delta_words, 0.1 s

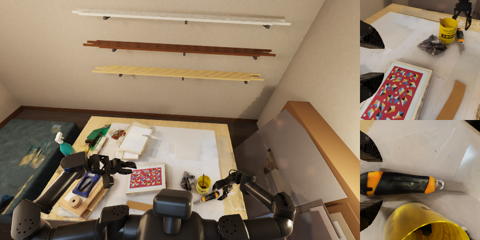R 320 1215 418, -34 93 -15, -41 0 91, 63. L -269 927 466, 61 75 27, -69 66 -30, 40. Camera 1241, 3 71 70, 100 -4 0

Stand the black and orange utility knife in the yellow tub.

R left 2 down 7 near 1 tipaway 0 close 39 L right 0 close 1
